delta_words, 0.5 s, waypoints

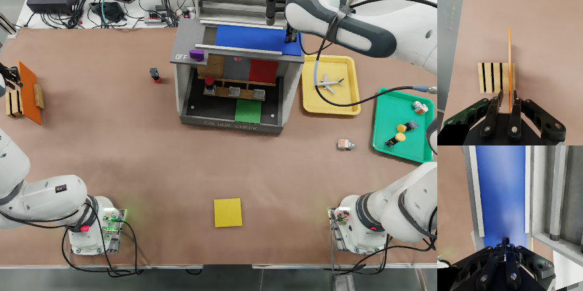R 235 664 638, 7 99 13, 12 -14 98, 1. L -899 899 617, -1 100 1, 94 0 33, 26. Camera 1042, -1 94 35, 100 1 0

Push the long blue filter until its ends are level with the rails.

R right 45 up 35 near 5 tipright 1 open 1 L right 0 tipleft 1
